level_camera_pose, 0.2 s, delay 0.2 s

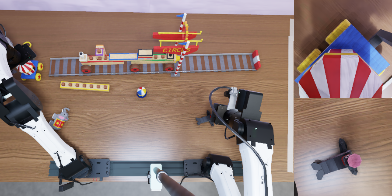R 303 745 167, 6 91 42, 99 1 -16, 70. L -509 815 386, -12 98 15, 73 -1 68, 90. Camera 912, 2 96 28, 100 -2 0
R576686292506591542599501484070 L373704347488598515573499568090

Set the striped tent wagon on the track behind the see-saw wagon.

L373707346490599512573499568090
